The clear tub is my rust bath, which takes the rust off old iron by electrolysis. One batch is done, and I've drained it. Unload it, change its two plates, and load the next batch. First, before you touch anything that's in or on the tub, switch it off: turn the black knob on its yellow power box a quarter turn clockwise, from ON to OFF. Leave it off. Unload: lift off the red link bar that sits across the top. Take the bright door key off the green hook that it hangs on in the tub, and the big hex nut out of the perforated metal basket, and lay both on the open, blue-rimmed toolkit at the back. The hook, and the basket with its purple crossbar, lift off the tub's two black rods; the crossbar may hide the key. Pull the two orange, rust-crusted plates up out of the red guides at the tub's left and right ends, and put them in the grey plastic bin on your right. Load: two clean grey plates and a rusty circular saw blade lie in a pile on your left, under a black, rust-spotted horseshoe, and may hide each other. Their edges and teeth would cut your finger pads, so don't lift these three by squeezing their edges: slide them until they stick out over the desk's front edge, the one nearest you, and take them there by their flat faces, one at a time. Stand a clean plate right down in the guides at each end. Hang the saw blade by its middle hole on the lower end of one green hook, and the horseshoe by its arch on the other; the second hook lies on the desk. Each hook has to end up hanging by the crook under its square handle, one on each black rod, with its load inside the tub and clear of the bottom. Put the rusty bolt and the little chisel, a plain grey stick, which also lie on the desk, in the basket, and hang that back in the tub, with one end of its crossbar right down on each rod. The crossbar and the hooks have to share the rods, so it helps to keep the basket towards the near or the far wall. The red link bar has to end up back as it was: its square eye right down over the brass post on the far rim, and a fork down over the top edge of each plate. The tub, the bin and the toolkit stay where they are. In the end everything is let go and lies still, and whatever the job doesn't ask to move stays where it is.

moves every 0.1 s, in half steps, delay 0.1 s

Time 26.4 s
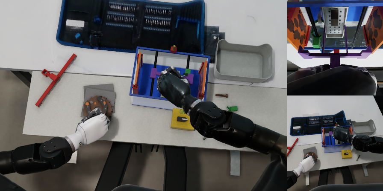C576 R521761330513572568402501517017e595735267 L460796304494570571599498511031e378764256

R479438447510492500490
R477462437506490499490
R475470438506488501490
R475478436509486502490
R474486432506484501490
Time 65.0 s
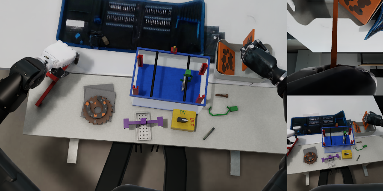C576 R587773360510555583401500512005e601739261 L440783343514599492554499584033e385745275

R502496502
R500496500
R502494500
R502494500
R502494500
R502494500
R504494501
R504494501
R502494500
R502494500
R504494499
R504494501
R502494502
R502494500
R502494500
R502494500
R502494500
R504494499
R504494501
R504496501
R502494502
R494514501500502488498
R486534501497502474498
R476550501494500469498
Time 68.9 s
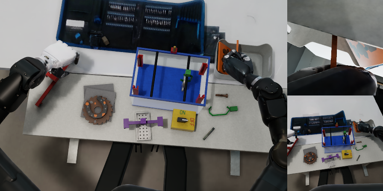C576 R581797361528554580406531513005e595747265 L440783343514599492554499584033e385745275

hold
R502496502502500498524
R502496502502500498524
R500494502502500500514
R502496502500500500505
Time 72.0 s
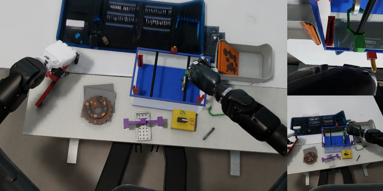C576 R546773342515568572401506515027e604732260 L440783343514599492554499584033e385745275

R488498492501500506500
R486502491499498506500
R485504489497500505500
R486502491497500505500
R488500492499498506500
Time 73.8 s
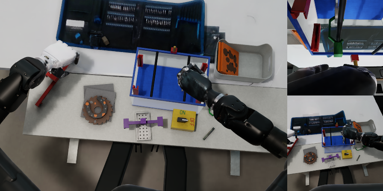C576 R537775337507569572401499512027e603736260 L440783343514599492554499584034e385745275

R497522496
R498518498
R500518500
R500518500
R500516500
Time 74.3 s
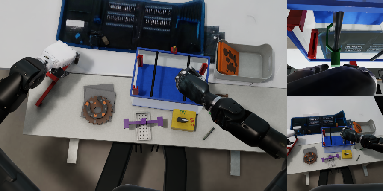C576 R536779337506569572401498510027e602738260 L440783343514599492554499584034e385745275

R500510500500500500470
R500506500500500500470
R500504500500500500489
R500502500500500500489
R500502500500500500489
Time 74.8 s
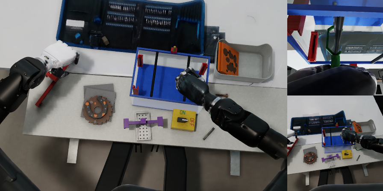C576 R536780336506569572401498510015e602739260 L440783343514599492554499584034e385745275

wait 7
R500490500 L506490501499494484500
R500478500 L515480501498488470500
R510474500 L515484501499484465500
R520476500 L516492499499484465500
R533480501 L519498494497486466500
R537486501 L521500494495488464500
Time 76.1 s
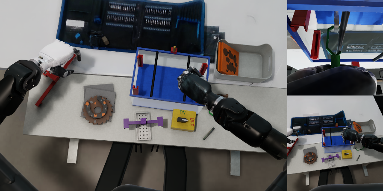C576 R538778336506570571401498511015e603738259 L444778343540591495543486589034e383748272

R533468499 L525500495497488464500
R524450499 L528502496497486464500
R515424503 L533504493495486464500
R505410503 L535506493495486464500
R503406504 L540504494497488464500
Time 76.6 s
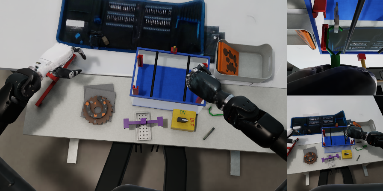C576 R543770336506571570401498511015e607732256 L450775343567574501525477594034e383757268

R501406504 L540506494497488464500
R503406504 L541506492496488462500
R500406502 L541506490496488462500
R496406503 L541506490494488462500
R491406504 L539504490494488462500
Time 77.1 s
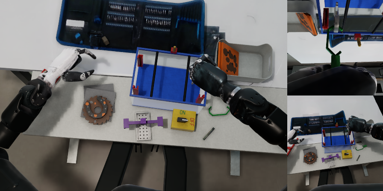C576 R543752336506571570401498511015e607720256 L459774342587549509506472596034e387769264

R491434504e489444498 L525506493498494478500
R469456506508500498490e478456513 L521506492498494480500e510522490
R445468509508500498490 L524498495498490472500e512526489
R440474506506496499490 L521502492498494478500
R431484504506494501490 L522504489495496476500
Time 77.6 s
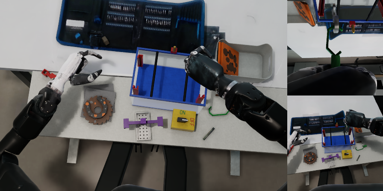C576 R537741338508569572401498512015e603712258 L464773342595528517491474596034e391779261

R426488507506498501490 L519498492496492470500
R433490503 L517500492497492476500
R427490503 L516502491497494476500e512520487
R423490504 L514496491498492470500e514520487
R433490502 L513500491498494478500
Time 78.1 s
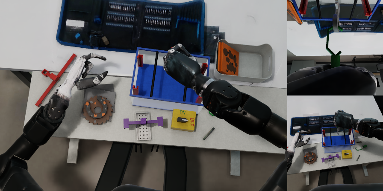C576 R522741339507567574401498511015e594712266 L467772340597507523479479595034e396786258

R429490500504496499490 L517502494495494476500
R427490505 L522496498494492473500
R437490503 L522498498495494476500e526522497
R431490500 L514500497498498488500e505502503
R425488503500498500490 L506502499
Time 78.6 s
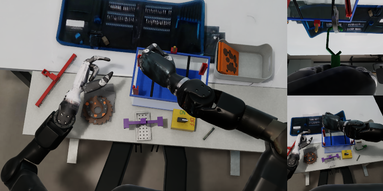C576 R507741340506567574400499509015e582712273 L472772339595489528471487595034e402792256

R435486501
R438486496500496498490
R445486499
R449486500500500500490 Le487486507
R454490497 Le486484509
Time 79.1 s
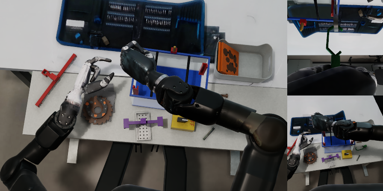C576 R494740341506567574400500509015e571711278 L472772339595488528470488595034e401791257

R471488498500498500490
R477488499
R480490500500500500490
R480490500
R479492498 Le489488506
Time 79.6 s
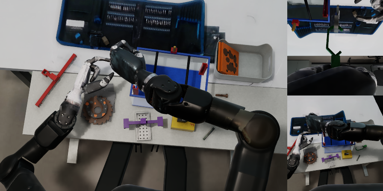C576 R487740341506568573400500508015e565711280 L472772339595488528471487595034e400789258

R481492498500500498490 Le487486507
R483492497
R482490500
R487492498
R493492497
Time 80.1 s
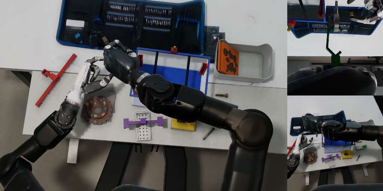C576 R483740341506569573400500509015e561710280 L472772339595488528471487595034e398788259

R500492498
R500492500
R500492500
R500492498
R500492498
R500492498
R500492498
R500492498
R500494500
hold
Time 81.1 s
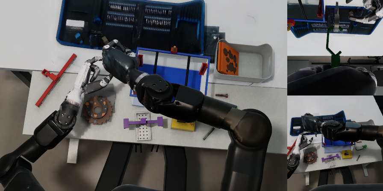C576 R483739341506568573400500509015e561710280 L472772339595488528471487595034e398788259

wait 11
L513502503502502500500
L526504507502504502500
L524502507
L525498503
L523498503
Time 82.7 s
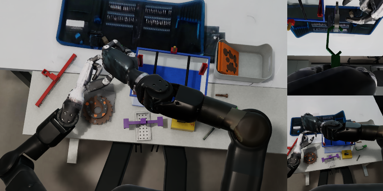C576 R483739341506568573400500508015e561710280 L474772341595488527471486595034e400787261

L523498501e508492517
L516500501e501490514
L515498501
L513496505
L515498505
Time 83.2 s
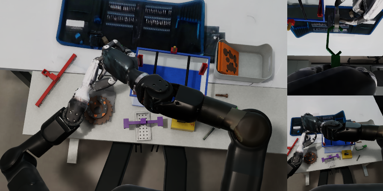C576 R483739341506568573400500508015e561710280 L479772341596488526472486595034e402787264

L513498502
L510500500500502500463
L506502499500502500463
L504502499500500502492
L504504497
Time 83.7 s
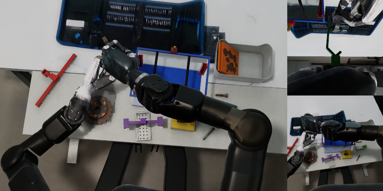C576 R483739340506569572400500508015e561710280 L479771342596488527472486595000e403787265

L504502497
L504502499
L504502499
hold
hold
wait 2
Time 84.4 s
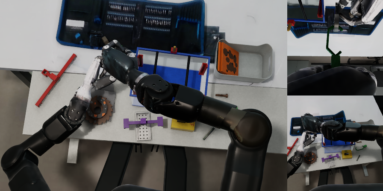C576 R483739340506569572400500508015e561710280 L480772342596489527472486595000e403787265

hold
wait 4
L500500500500500500536
L500500500500500500536
L500500500500500500521
L500500500500500500505
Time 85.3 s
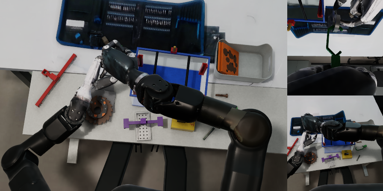C576 R483739341506569572400500508015e561710280 L480772342596489527472486595028e403787265

hold
hold
hold
L487500497
L476500493498500498500
